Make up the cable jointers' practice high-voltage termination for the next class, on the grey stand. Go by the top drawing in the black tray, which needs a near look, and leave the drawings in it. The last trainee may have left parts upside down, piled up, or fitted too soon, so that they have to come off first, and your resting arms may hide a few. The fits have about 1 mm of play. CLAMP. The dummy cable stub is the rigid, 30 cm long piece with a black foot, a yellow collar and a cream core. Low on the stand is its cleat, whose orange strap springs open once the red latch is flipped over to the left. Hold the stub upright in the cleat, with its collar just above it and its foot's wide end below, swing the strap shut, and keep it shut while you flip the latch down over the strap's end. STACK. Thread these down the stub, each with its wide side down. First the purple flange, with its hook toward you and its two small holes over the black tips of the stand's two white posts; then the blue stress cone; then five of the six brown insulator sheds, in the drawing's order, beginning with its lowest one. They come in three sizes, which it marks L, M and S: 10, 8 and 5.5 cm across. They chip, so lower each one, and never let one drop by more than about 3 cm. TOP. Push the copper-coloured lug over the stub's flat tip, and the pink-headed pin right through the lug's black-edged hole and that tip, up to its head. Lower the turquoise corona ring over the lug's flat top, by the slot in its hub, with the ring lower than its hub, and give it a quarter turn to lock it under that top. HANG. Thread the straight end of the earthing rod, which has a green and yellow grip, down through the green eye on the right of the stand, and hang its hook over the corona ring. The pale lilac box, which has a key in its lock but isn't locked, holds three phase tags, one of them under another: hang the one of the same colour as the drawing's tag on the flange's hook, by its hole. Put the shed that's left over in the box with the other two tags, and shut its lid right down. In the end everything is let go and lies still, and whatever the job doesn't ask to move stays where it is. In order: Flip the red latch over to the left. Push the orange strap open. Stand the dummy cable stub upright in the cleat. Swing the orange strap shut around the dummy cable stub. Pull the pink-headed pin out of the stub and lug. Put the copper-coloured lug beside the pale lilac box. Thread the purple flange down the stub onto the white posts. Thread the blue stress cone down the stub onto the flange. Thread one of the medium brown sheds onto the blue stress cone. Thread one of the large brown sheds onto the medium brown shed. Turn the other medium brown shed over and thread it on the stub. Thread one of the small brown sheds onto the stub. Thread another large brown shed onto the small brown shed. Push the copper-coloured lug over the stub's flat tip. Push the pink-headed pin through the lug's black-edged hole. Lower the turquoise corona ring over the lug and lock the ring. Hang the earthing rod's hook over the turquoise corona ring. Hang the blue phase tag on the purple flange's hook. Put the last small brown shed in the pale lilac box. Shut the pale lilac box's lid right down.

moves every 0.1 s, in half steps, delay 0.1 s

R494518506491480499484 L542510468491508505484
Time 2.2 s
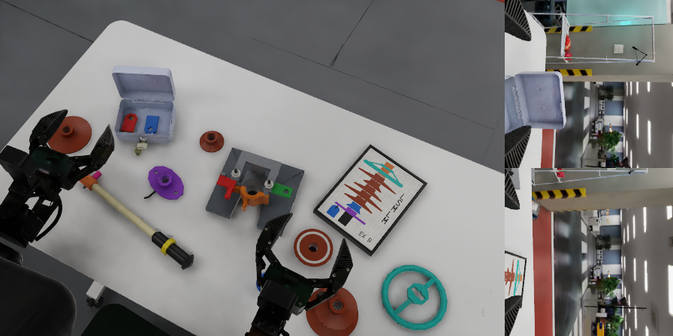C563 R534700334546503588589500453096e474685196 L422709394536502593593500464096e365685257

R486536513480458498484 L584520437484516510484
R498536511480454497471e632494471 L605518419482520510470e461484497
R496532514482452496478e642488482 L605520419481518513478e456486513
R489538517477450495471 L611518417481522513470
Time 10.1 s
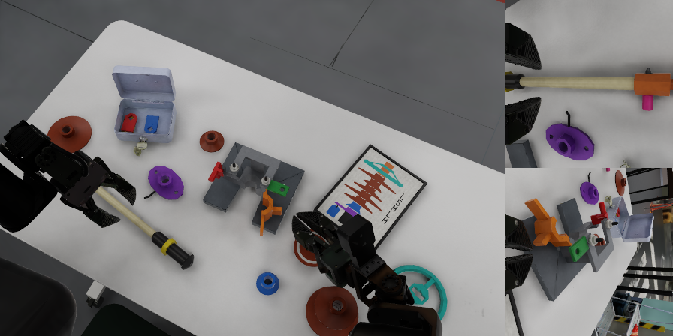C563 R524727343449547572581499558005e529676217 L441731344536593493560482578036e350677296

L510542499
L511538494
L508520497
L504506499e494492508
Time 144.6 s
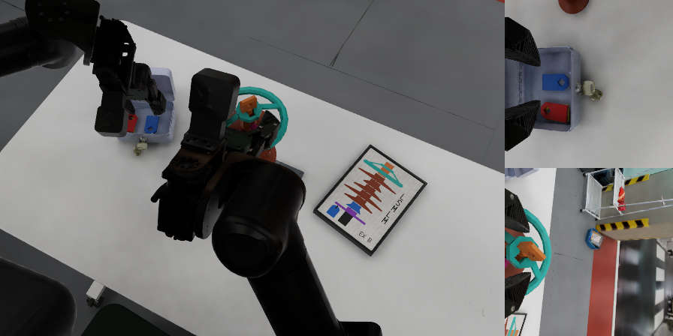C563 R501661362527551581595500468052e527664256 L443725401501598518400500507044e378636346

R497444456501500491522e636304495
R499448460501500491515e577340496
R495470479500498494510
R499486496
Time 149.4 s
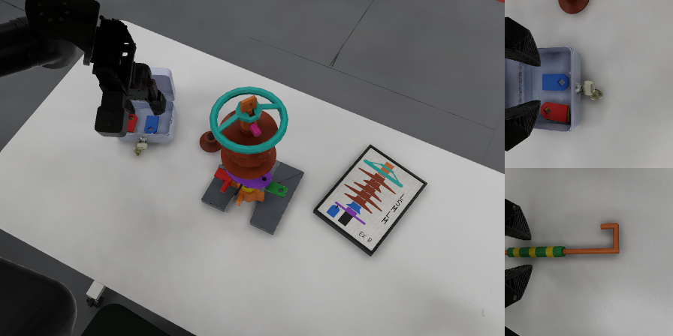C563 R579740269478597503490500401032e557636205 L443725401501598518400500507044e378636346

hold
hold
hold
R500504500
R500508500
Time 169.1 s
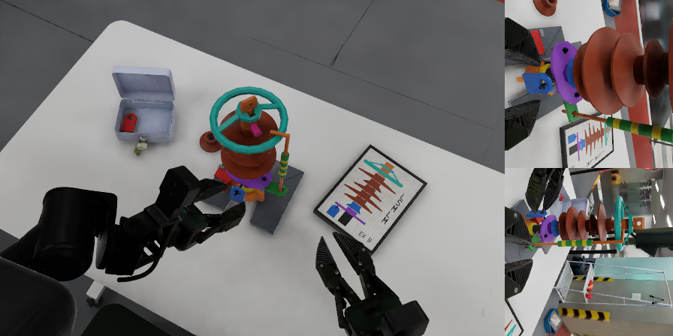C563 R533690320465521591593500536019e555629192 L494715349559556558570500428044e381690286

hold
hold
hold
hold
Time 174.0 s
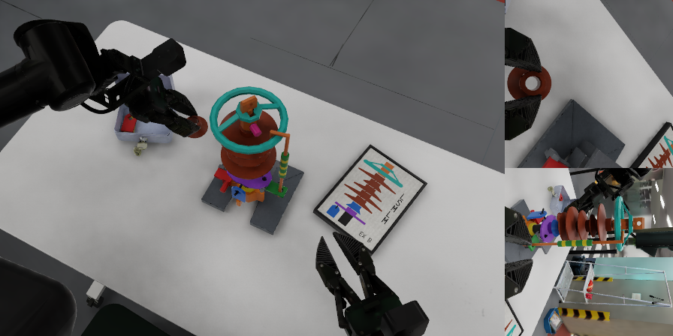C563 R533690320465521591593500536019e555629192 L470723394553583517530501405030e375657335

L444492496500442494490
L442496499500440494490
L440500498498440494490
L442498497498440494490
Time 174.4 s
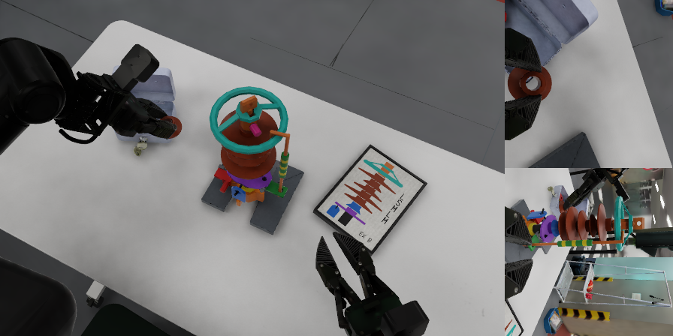C563 R533690320465521591593500536019e555629192 L456723394540583539567503426029e377672321

L440498498498440494490
L441500500498444494490
L441502500498446494490
L470500498501468496490
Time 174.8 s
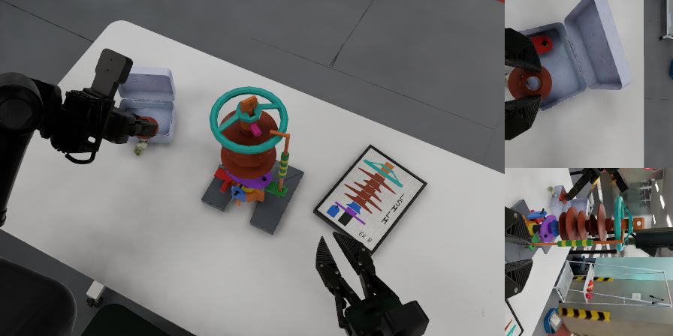C563 R533690320465521591593500536019e555629192 L443723394521583552592502460029e387683307

L496498499501490496490
L499496503
L499496503
L501496502
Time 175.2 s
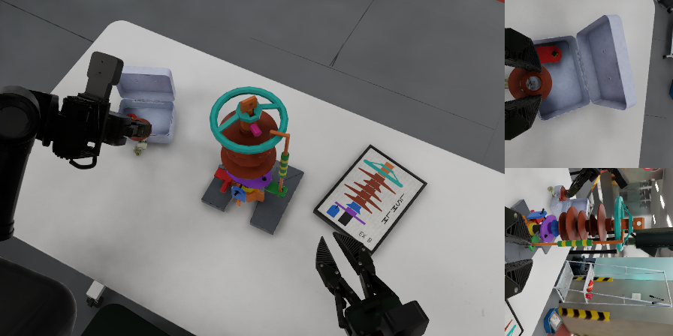C563 R533690320465521591593500536019e555629192 L441724394517582554595501468029e391685302

L501496504
hold
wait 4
L507504521
L515508542
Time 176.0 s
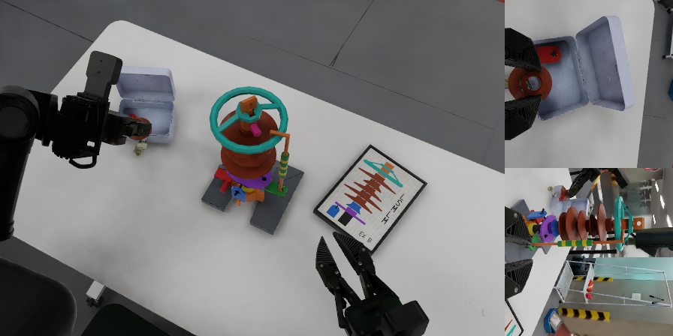C563 R533690320465521591593500536019e555629192 L441723395518582554595500469029e391685303

L515512548
L517514547e473474550
L511520530e464480536
L496530514
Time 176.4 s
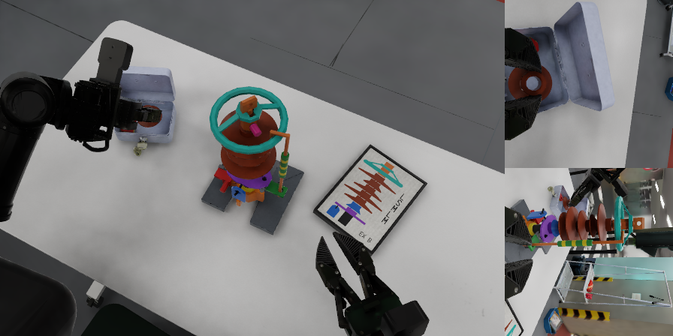C563 R533690320465521591593500536019e555629192 L445725404519582554595499469029e388681310

L500532500
L497532497
L496524495e475496502
L496514495e480496505
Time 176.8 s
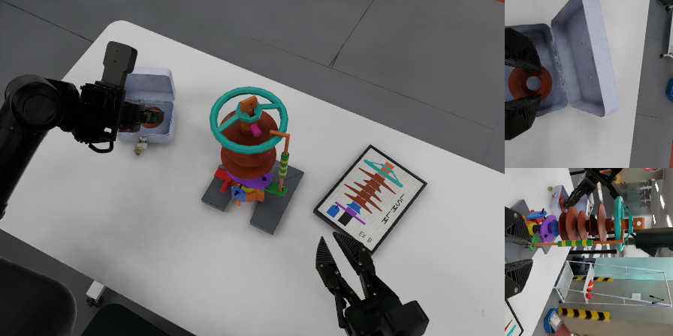C563 R533690320465521591593500536019e555629192 L445730405519582555595499469029e385680312

L493508498
L497504499
L497502499
L497502499
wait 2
L498508501
L498514501
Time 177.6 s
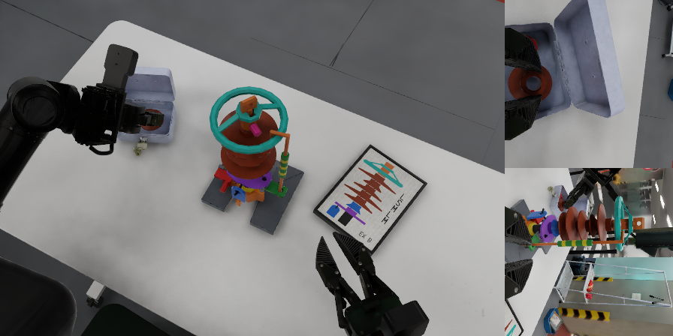C563 R533690320465521591593500536019e555629192 L445731405518582554595500469029e383680313

L499512498
L499512496
L499514498e484498502
L499512498e484496503
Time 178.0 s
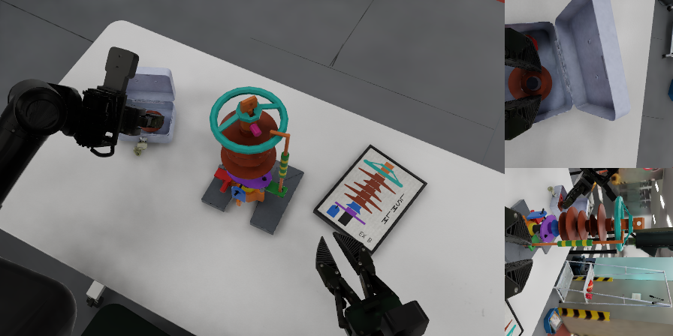C563 R533690320465521591593500536019e555629192 L445733405518582554595500469029e382680313

L497514499
L502514499
L501512497
L499506498
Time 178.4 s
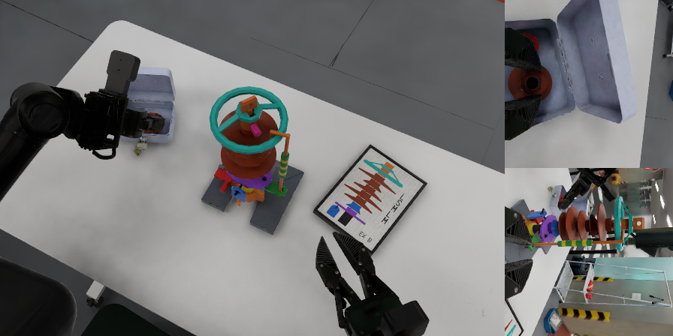C563 R533690320465521591593500536019e555629192 L445736405518582554595500469029e380679313

hold
hold
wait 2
L500502500499500498514
L499502498499500498512
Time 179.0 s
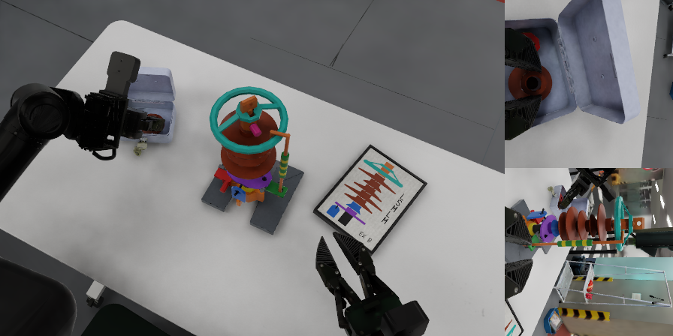C563 R533690320465521591593500536019e555629192 L445736405518582554595500469030e380679313

L497502499500498500509
hold
L504498501
hold
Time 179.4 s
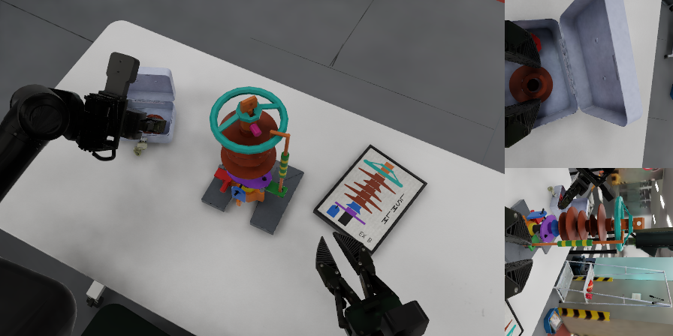C563 R533690320465521591593500536019e555629192 L444737405518582554595500469040e380679313

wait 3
L498464494
L495430487
L489404493500514500490
L482396498498524501490e465464546
L464390519499538503472e436430577
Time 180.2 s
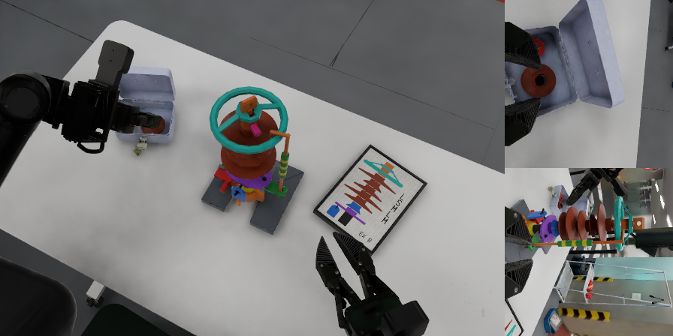C563 R533690320465521591593500536019e555629192 L444723401521584551593499462035e379677316

L457400523498552507477
L467422558497554510475
L487444583497556510485e440324600
L502472609495560510494e483316597
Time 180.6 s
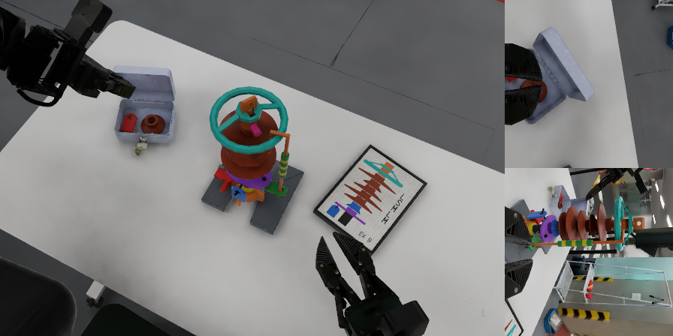C563 R533690320465521591593500536019e555629192 L441705407537585537573498431000e369656333

L498486639494564513500e542326589
L487508634495558515500e573366570
L474522626498552518500e595398554
L461540588500538517500e577442532
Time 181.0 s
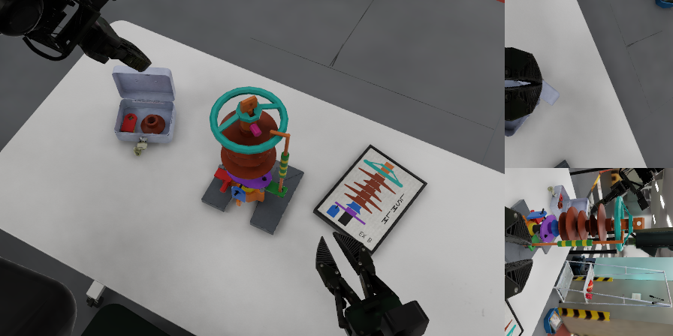C563 R533690320465521591593500536019e555629192 L448706421545585526555496416000e371641343

L459554546500520517500e551482512
L471534491500500511500
L495508451
L493494445
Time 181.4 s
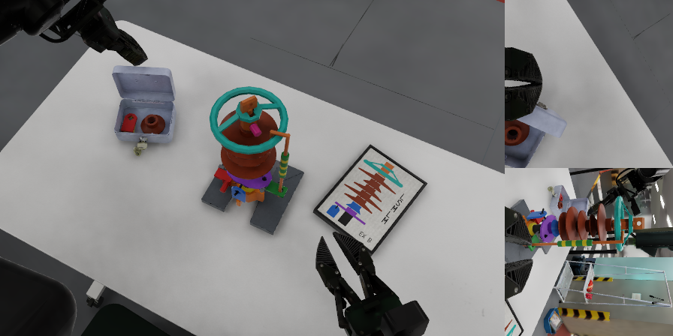C563 R533690320465521591593500536019e555629192 L443712427541589521545500410000e377636346

L495496443
L497500442
L495504443
L493512443
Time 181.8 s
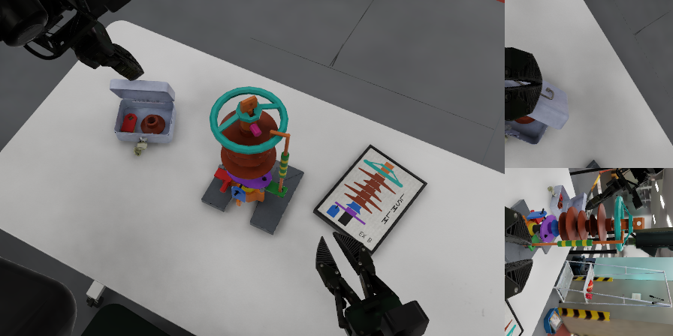C563 R533690320465521591593500536019e555629192 L442711416541589521544500410000e367638343

L493518445
L493526445
L494530447
L494538453
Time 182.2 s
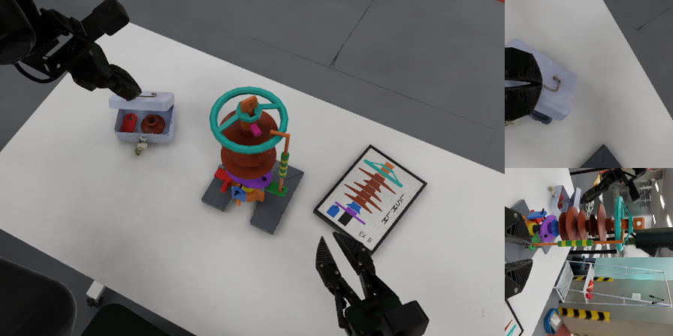C563 R533690320465521591593500536019e555629192 L442714405542589521544500410000e361642339

L494542460
L494542466
L494540470
L494524483
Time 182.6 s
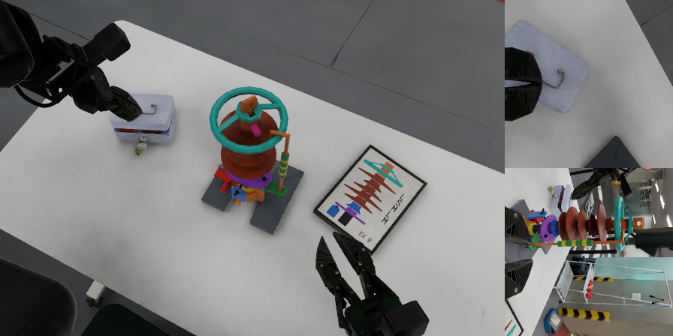C563 R533690320465521591593500536019e555629192 L442722398542589521544500410000e357645336

L495510491
hold
L497502499
L496504499
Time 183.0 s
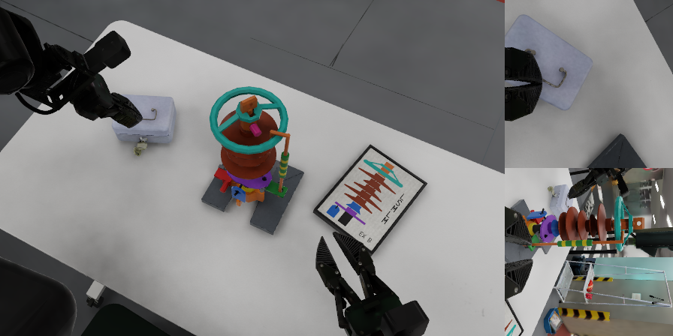C563 R533690320465521591593500536019e555629192 L441724396542589520544500410000e357646335

L496504499
L496502499
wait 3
L499508498
L499512496
L500516494
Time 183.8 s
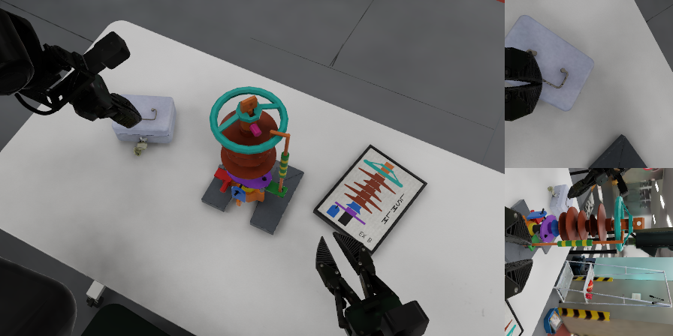C563 R533690320465521591593500536019e555629192 L441724396541589520544500410000e356646335

L499516496
L499510498
L497510497
L500500500500500500500
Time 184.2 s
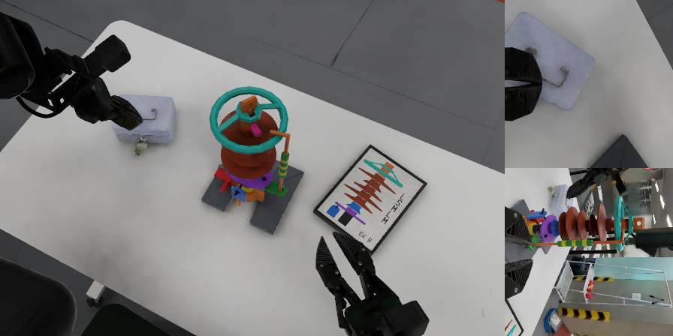C563 R533690320465521591593500536019e555629192 L441725396542588521544500410000e356646335

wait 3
L494456496499500503514
L487412494499502503508
L487370505504502499540
L476362498504500499540
L478378499506500498540
